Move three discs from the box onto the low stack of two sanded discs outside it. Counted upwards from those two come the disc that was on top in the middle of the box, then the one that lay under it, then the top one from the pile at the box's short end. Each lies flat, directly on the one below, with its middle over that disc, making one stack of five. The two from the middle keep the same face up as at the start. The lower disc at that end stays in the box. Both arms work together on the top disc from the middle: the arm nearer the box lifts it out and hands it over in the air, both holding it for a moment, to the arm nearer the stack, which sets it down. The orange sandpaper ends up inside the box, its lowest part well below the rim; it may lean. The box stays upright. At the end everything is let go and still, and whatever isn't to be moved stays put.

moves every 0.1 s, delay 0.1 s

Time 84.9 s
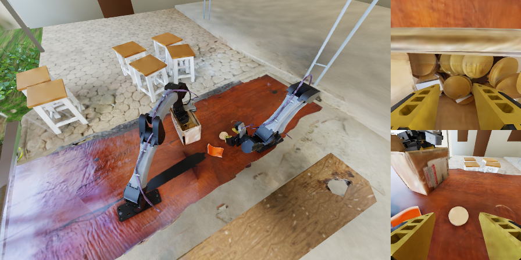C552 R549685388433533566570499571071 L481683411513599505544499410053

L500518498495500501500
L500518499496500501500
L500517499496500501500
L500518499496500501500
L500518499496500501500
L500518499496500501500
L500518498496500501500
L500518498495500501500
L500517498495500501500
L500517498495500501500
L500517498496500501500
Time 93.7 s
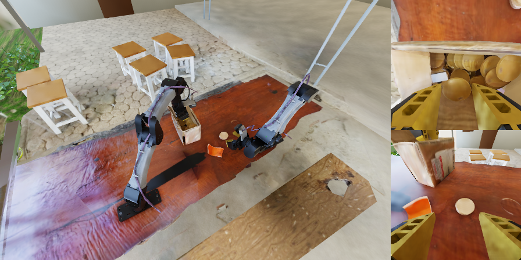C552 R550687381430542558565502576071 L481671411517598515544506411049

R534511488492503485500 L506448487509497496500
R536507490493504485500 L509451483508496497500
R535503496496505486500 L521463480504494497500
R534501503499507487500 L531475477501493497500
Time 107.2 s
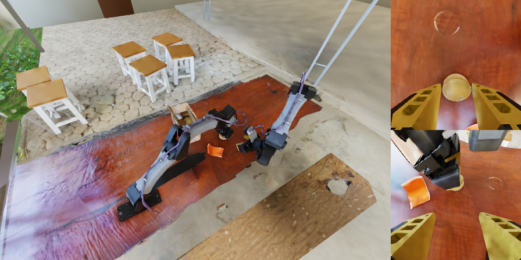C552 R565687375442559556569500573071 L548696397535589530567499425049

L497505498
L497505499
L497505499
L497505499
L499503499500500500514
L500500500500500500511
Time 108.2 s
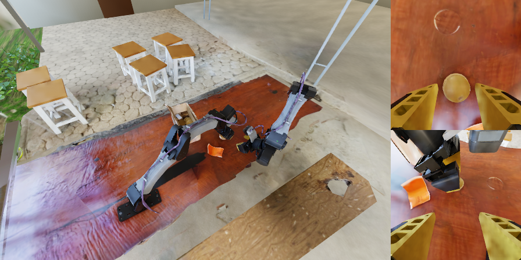C552 R565687375442559556569500573071 L548696397534589529567499425060

L503477501502501496500
L505457502504503493500
L492442507504506493495
L479430510503509493495
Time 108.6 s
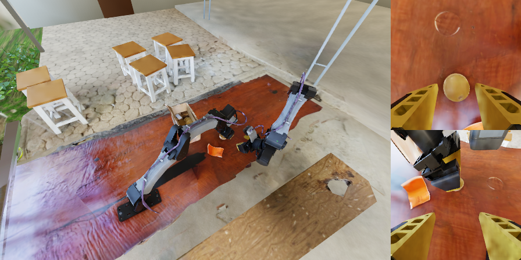C552 R565687375442559556569500573071 L548694397535589530566499425060

L467430510501511494495
L460430511499512494495
L460435506498513494495
L475448497498512495495
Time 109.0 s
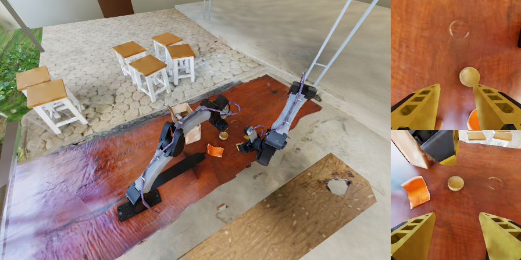C552 R565687375442559556569500573071 L538683403537589527562498422052

L469450489496514495495
L459446488495516495495
L450439484494518493495
L461442488497514492495
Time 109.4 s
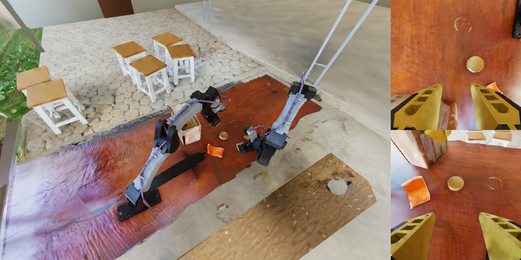C552 R565687375442559556569500573071 L527676405539590518555493417045

L458444484497515491495
L458443476496516489495
L454437469496519487495
L468443473498515488495
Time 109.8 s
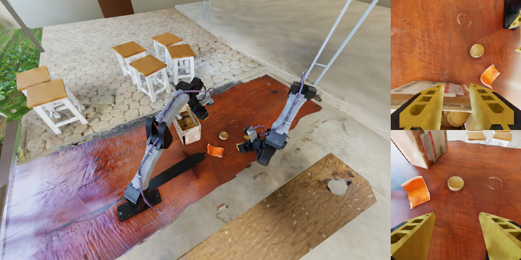C552 R565687375442559556569500573071 L511667405544589510547486413038

L468452479499514486495
L469465480498514485500
L466474479496515484500
L475491484494513485500
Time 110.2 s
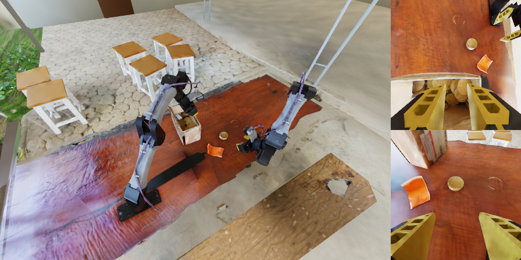C552 R565687375442559556569500573071 L498659404552586503538481410033

L487502489494510487500
L500510488493509490500
L508510488494508491500
L509506491495507491500
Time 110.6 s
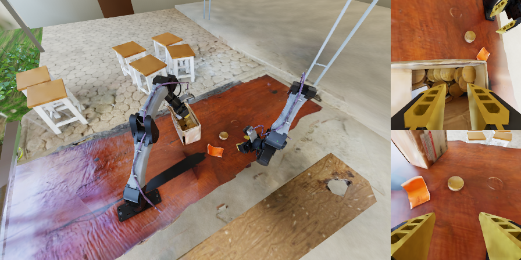C552 R565687375442559556569500573071 L490663404556582496532473409033

L510511490493505493500
L511512489493505494500
L512511487492504495500
L511510488493504495500
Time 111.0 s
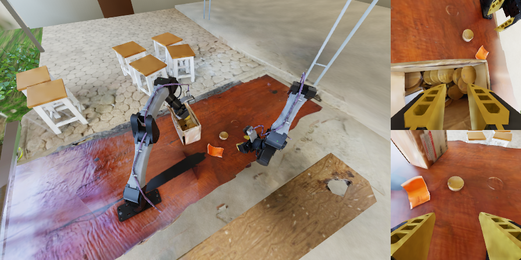C552 R565687375442559556569500573071 L491666403557582492529470409033

L512510487493504495500
L512508487493504495500
L512504489495504494500
L511501491496503494500
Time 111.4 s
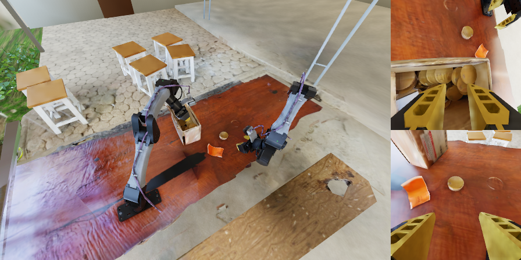C552 R565687375442559556569500573071 L491669402556582489529468410033

L508498491496502495500
L505498491495501496500
L502497491495500497500
L502496491495500497500
L502496491495500497500
L502496490495500497500
L502496490495500497500
L503497490495500497500
L503496490495500497500
L503496490495500497500
L502496491495500497500
L502497491495500497500
L503497490495500497500
L503496490495500497500
L503497490495500497500
L502497491495500497500
L502497491495500497500
L503497490495500497500
L503497490495500497500
L503496490495500497500
L502497491495500497500
L502497490495500497500
L503497490495500497500
L503497490495500497500
L503497490495500497500
L502497491495500497500
L503497490495500497500
L503497491495500497500
L503496491495500497500
L502496491496500497500
L503496491496500497500
R498497499496503501500 L502498495497500498500
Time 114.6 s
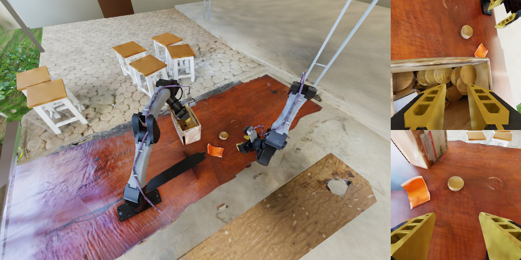C552 R565687375442559556569500573071 L491670402556582488529467410033

R497493498491507502500 L502497499500500499500
R493488497485511503500 L502496499
R491484497481515503500 L501496499
R491482499479516502500 L501496499
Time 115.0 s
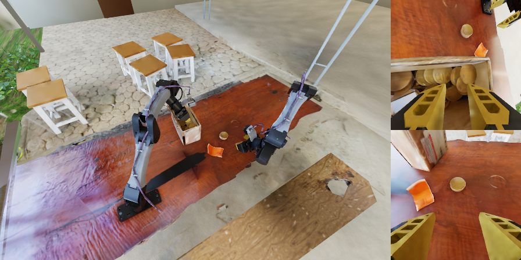C552 R563684374442562554572508569071 L491670402556582487529466410033

R493483499479516501500 L501496499
R493481500478515502500 L501496499
R493480500478515503500 L501496499
R493477501478515504500 L505502491497501500500
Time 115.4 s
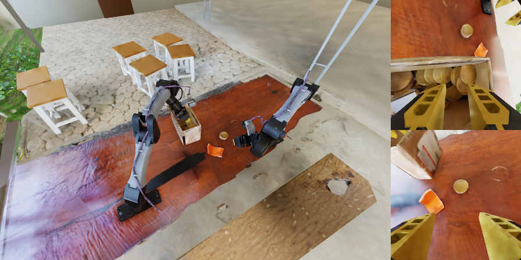C552 R559677374447569549581525553071 L491670402556582487529466410033

R493476501477514504500 L509508484494503500500
R493473502477514505500 L511511480492503501500
R493471503477513507500 L512509478492504501500
R493468504477512508500 L510505482494503500500
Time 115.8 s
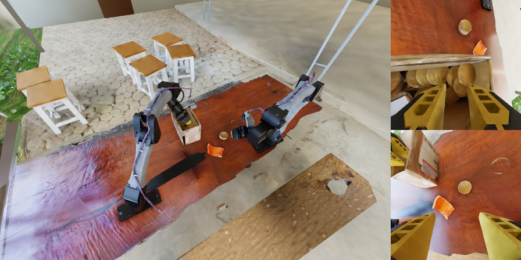C552 R556669376449575542585540533071 L492673399554582482528462412033

R494467505477512509500 L507505485494502500500
R495464505476511510500 L505506487494502500500
R496462505476511511500 L505506489495502500500
R498459506477510513500 L506509488494502501500
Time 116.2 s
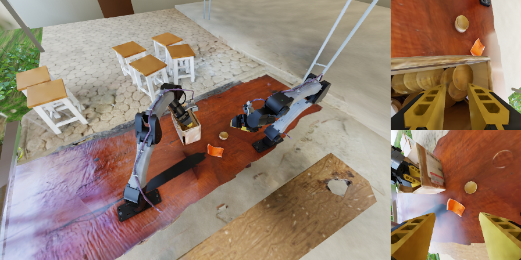C552 R554656380445577533583555510071 L494675396553582478527460413033

R499459506478509513500 L506511487493502501500
R499470502483506510500 L504511487493501501500
R500474501485504510500 L503511488493501501500
R500477499486503509500 L503511488493501501500
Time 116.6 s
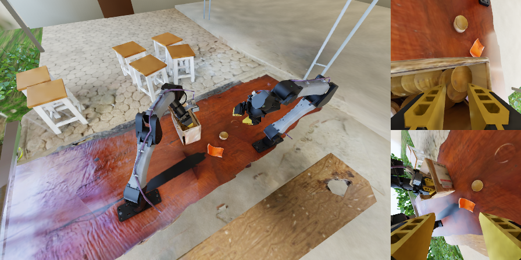C552 R555646383440575528577563495071 L495675396553582478526460412032

R500476501487503510500 L503511489493501501500
R498476499488503510500 L503511489493501501500
R498479498490502509500 L503510489494501501500
R497482497491501508500 L502509490494501501500
